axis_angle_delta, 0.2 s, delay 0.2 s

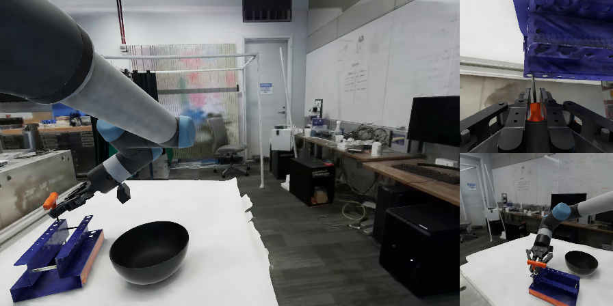R 628 267 114, -41 76 -50, -88 -48 0, 12. Camera 110 -224 367, 97 7 -21, 6 -100 -4

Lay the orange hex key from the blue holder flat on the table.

position: 0.0 -0.1 0.7; rotation: 0.00 0.03 -1.00 0.3; gripper: 0.0
